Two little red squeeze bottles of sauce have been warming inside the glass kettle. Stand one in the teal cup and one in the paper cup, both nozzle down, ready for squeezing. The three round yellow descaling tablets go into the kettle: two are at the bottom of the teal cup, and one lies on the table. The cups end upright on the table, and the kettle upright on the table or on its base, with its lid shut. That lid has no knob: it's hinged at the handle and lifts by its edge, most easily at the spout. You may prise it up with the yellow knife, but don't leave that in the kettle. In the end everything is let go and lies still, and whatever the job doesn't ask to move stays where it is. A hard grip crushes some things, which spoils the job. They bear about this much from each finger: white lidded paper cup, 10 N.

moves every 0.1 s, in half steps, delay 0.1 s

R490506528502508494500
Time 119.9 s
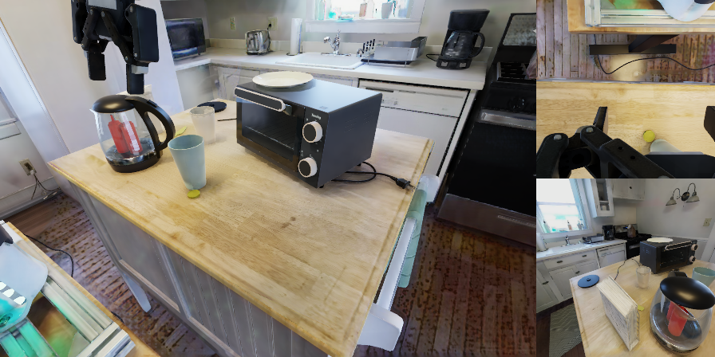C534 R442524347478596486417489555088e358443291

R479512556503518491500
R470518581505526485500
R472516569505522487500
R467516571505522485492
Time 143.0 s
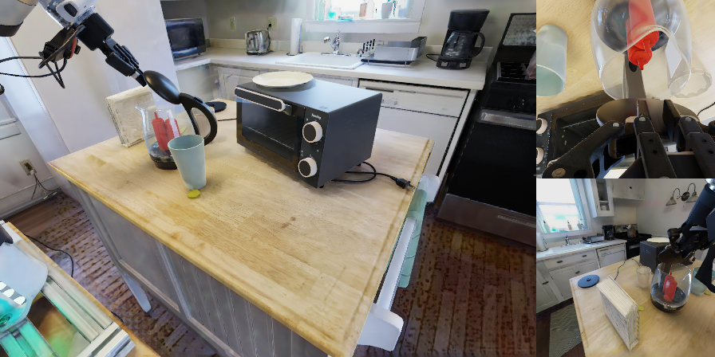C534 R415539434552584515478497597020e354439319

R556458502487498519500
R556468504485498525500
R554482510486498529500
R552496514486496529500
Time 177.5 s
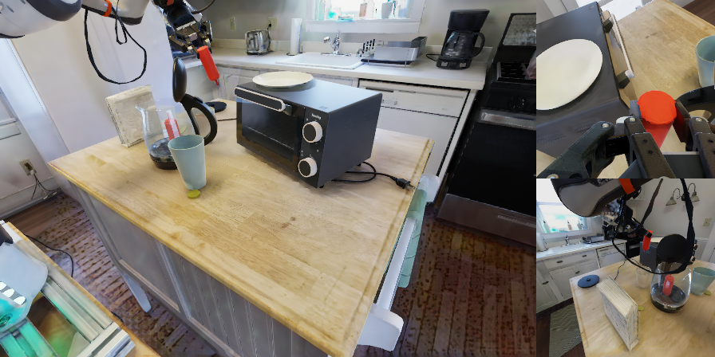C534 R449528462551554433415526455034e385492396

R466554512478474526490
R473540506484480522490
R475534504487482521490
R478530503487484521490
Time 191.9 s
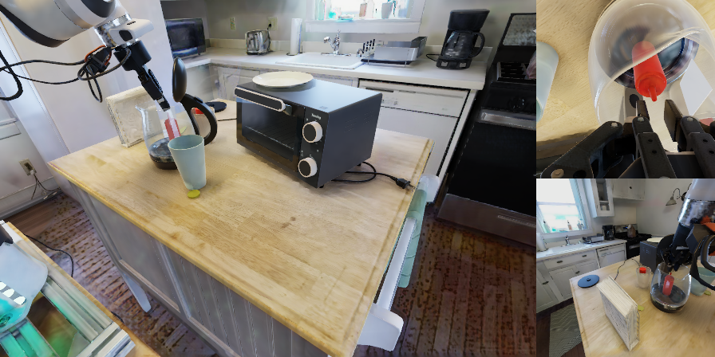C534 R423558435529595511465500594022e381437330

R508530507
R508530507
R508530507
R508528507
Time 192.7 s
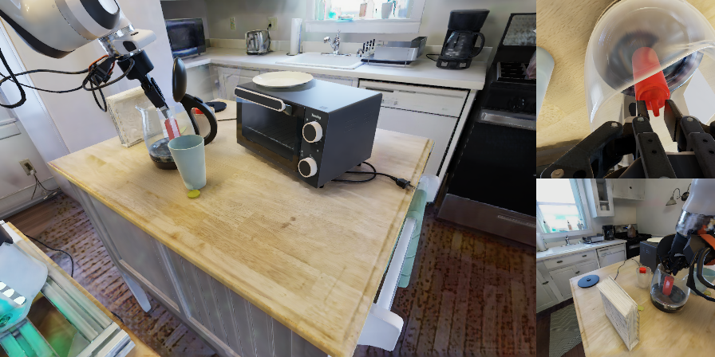C534 R423563435529595511464500593022e381437333

R508510507
R508508507
R506506506
R506502508
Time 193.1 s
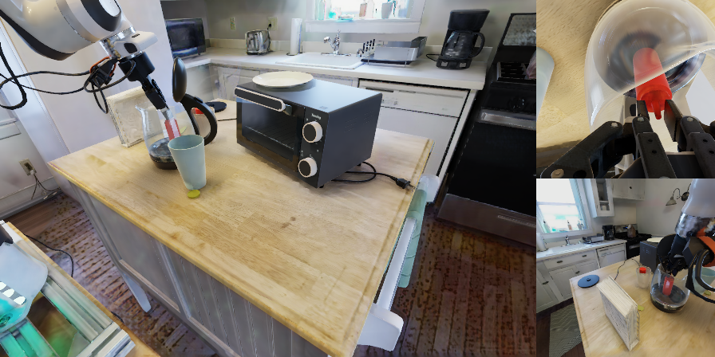C534 R423565435529595511464501593022e382438334

R504498508
R502498505
hold
hold
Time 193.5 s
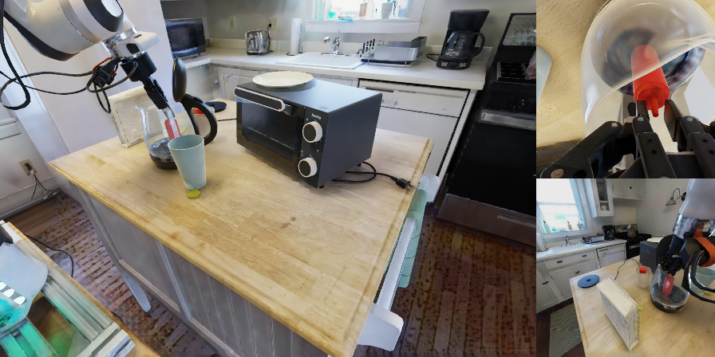C534 R424565436530595510465501594022e382438335

hold
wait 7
R499498497500500500478
R499498497500500500478
R499498497500500500480
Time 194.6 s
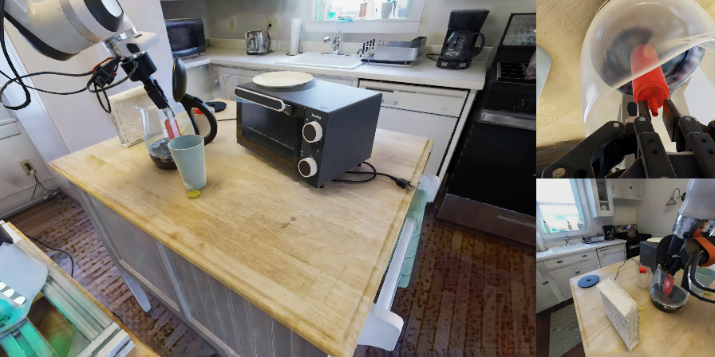C534 R424565437530595510465501594014e382438336

R499498497500500500491
R499498497500500500495
R499498497500500500495
R499498497500500500495
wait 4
R499472497
R499444497
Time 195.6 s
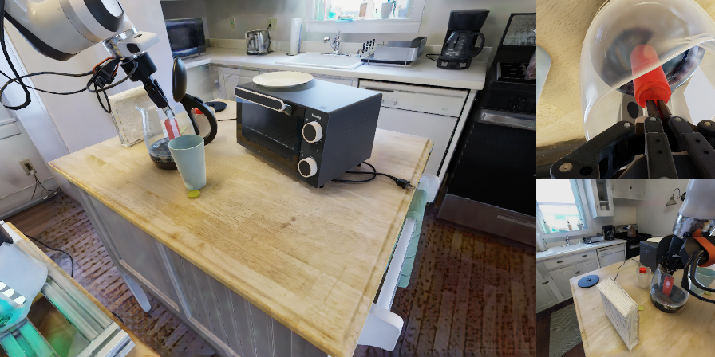C534 R424565437530595510465501594005e382438335

R499406497
R496376501
R491354501
R487348502
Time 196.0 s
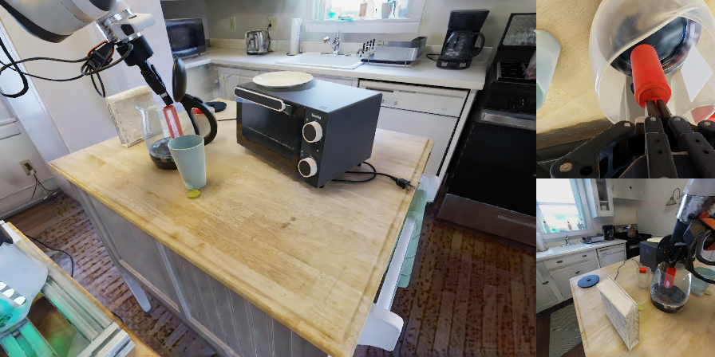C534 R426552436532594510466501594005e381437328

R485346501498496506495
R482350502498496506495
R484396505498496506495
R485444507498496506495
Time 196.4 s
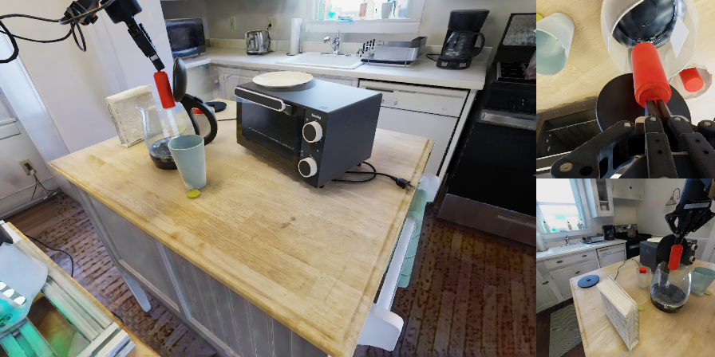C534 R426529435532594511467501594005e379436316

R484486509497496508495
R483506511496496507495
R483508511496494507495
R483508513496494507495
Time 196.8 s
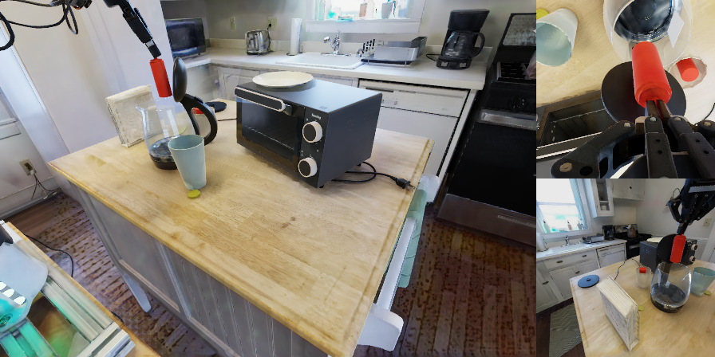C534 R426524435532594511467500594005e379436314

R487506513498496506495
R494504513
R499502510
R502500505
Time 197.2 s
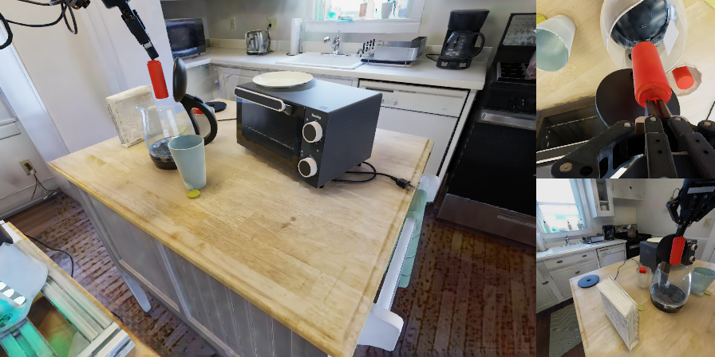C534 R424525436529595510465501594005e379436315

hold
hold
hold
hold
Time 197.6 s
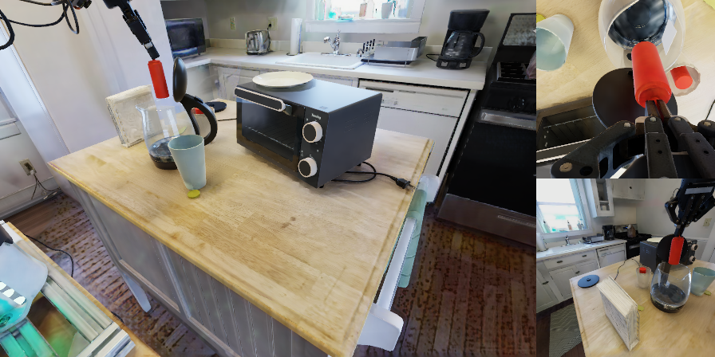C534 R424525437529595510465501594005e379436316

R506488470497506508495
R513478443497510516495
R518464422497514522495
R515464431499512516495
R515462425500512519495
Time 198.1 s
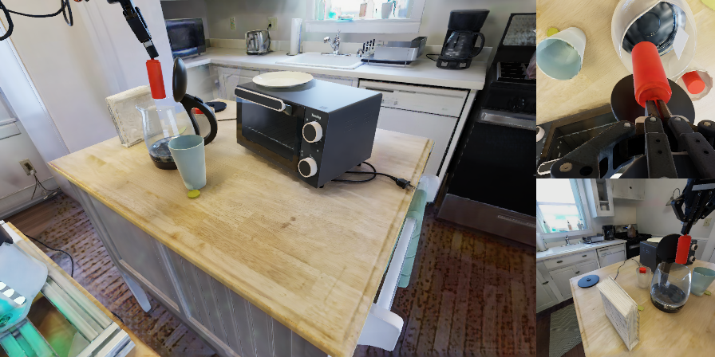C534 R426523430522597506470501595005e379436313

R513464420497514520495
R516464410497516522495
R516470429499512516495
R521476427500512519495
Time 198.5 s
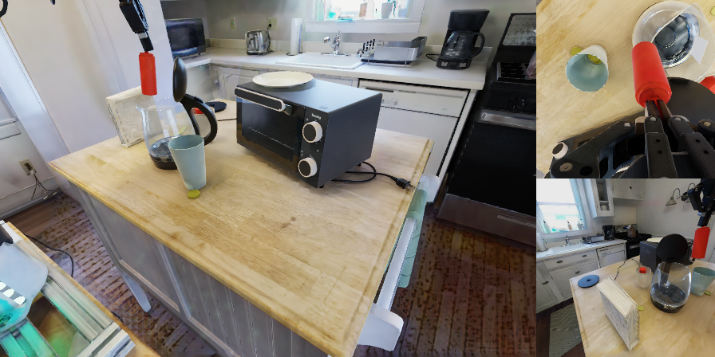C534 R428518419512599502477501597005e380437306

R523484421501516522495
R530486411500518525495
R526488431500514519495
R530498432502514520495
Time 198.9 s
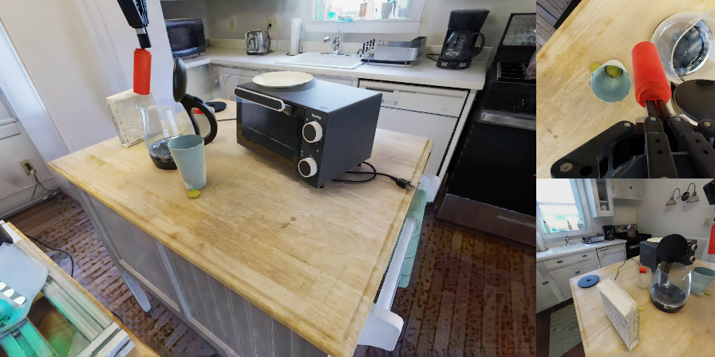C534 R431515408500600500484500599005e380438301

R532510431503516522495
R541520423504518525495
R533516440504514518495
R535526442504514518495
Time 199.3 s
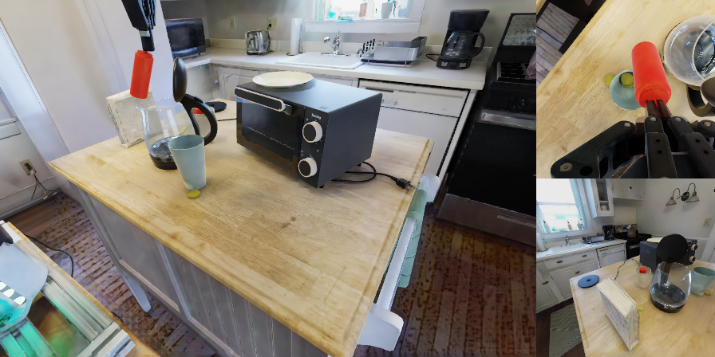C534 R437516399488599501491498600005e380439298

R534536444506516519495
R542546438505518523495
R536542449504514518495
R540548450504514518495
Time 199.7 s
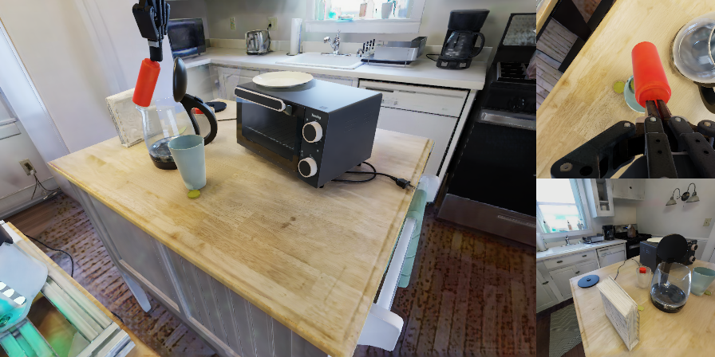C534 R443520391477597505498495600005e382439297

R541554453504514518495
R549562449504516520495
R541552459501514515495
R545554456501514515495
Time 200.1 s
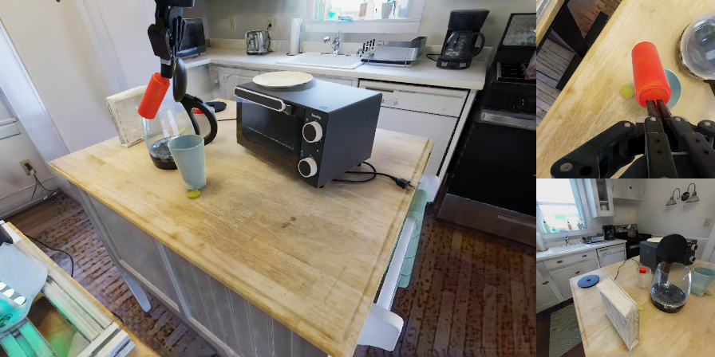C534 R449527383467594509505492600005e384439298

R550554458502514518495
R559558452504516520495
R552548459501514515495
R555548455499514515495
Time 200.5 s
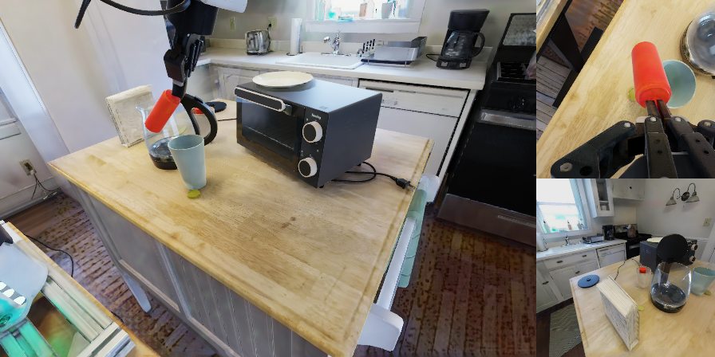C534 R454534377458590515512489599005e387438304

R556550454499514516495
R560556447499516521495
R552550452497512516495
R557554450496512518495
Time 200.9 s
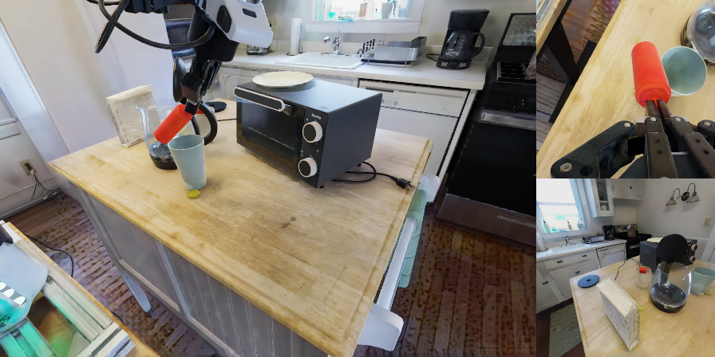C534 R460540371451584522519486597005e392438314

R559558450495512520495
R566564442497514522495
R558558448494512517495
R560564442494512519495
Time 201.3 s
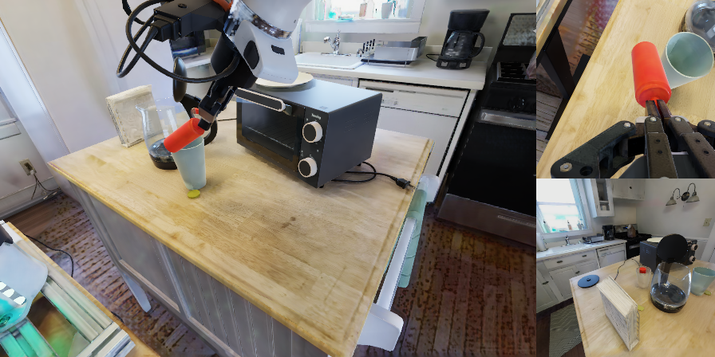C534 R467546366444578528526485595005e399441331

R558566442495512521495
R564568437496514524495
R552558446495510520495
R553562444497512522495
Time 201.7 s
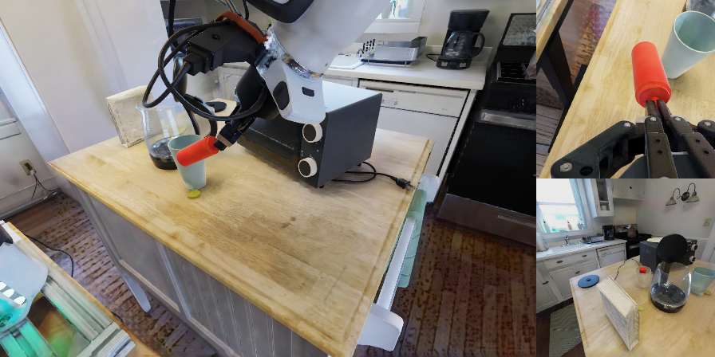C534 R474554359439572532533486593005e411449344

R555562445499512523495
R561564440500514525495
R550554447497512520495
R553558444499512523495
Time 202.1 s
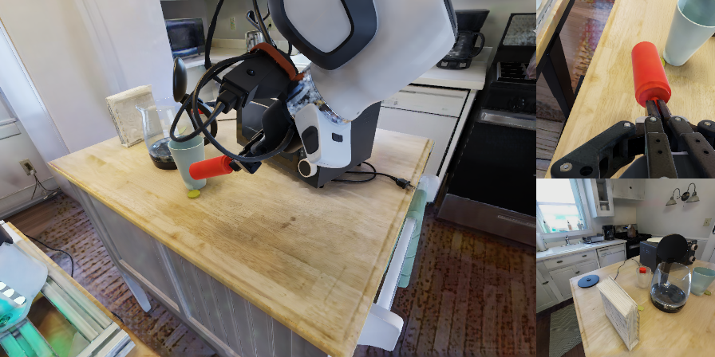C534 R481561353434565537539488591005e425460348

R555558445498512525495
R561562440499514527495
R550554447499512523495
R551556443498514525495
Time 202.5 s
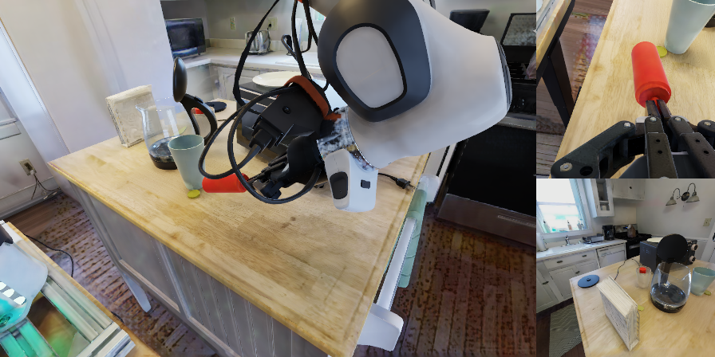C534 R488568347430557542545490589005e437472345

R555558443498516525495
R563560439499518529495
R552550448496514524495
R550558445496514524495
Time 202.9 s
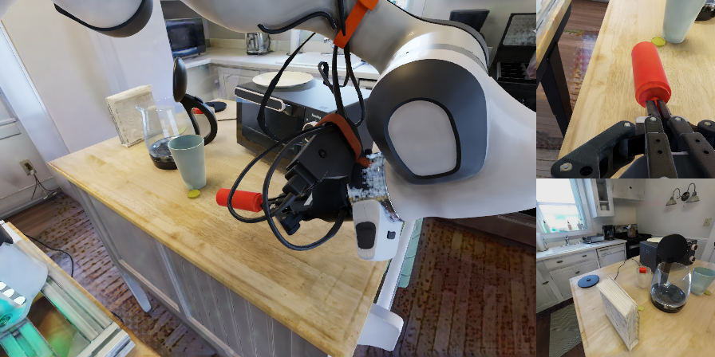C534 R494575341427548548551492586005e447486338

R547560450497512522495
R545560454497512522495
R540554457495510520495
R529552464493508514495
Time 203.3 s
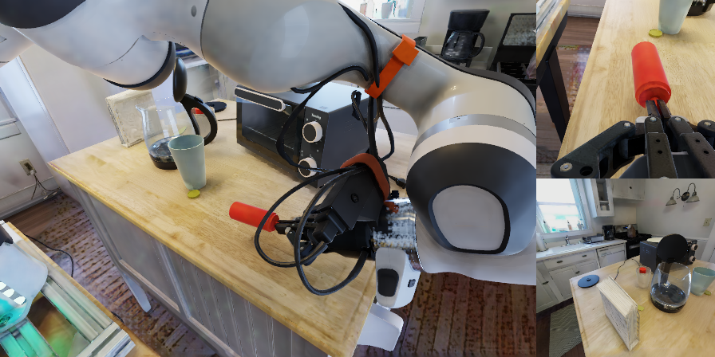C534 R500582335425541552555494583005e454500327

R522548474492506510495
R515540482491504508495
R511534487491504508495
R511528487492506506495
